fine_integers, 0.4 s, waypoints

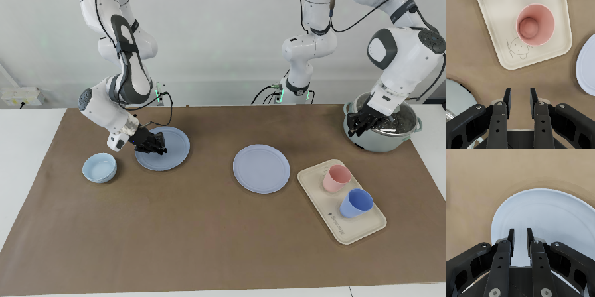R 458 -238 65, -4 50 -87, 6 -86 -50, 20. L 502 450 219, 0 -9 -100, 7 -99 9, 27. Camera 1024 -25 892, -57 3 -82, 3 100 1
45838,-23796,6546,-26168,-922,289,2004,50217,44990,21935,30525,1086,16,2745

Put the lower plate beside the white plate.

41707,-37865,5733,-26069,-844,273,2025,50475,44989,21862,30523,1093,-34,2825
